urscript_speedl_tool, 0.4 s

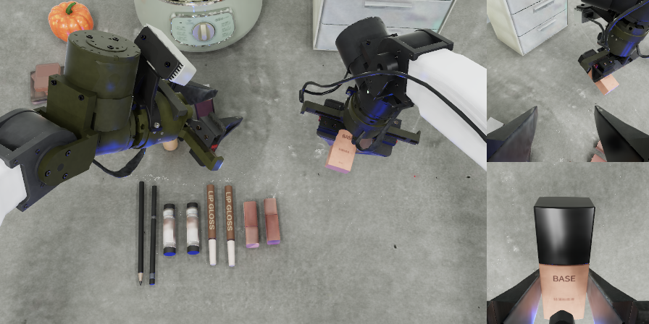R 154 630 374, -9 98 15, 95 13 -27, 36. L -28 479 336, 67 54 50, 60 0 -80, 49. Camera 703, 0 88 48, 100 0 0

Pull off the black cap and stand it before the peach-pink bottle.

speedl(in_tool([-0.021, -0.061, -0.031, 0.27, 0.56, -0.37]), a=5) # right
rq_move(254) # right
speedl(in_tool([0.000, 0.000, 0.000, 0.00, 0.00, 0.00]), a=5) # left
rq_move(111) # left
